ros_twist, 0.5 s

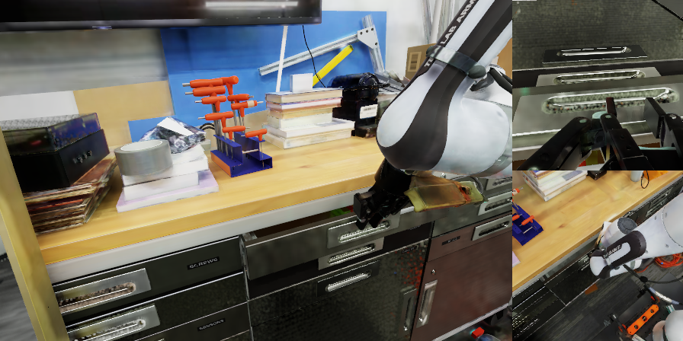R 498 35 255, 34 14 -93, -4 99 13, 34. Camera 98 383 576, 91 -23 -34, -27 -96 -8

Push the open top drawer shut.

twist: {linear: {x: 0.051, y: 0.003, z: -0.001}, angular: {x: 0.05, y: -0.11, z: -0.02}}
gripper: {position: 0.035}
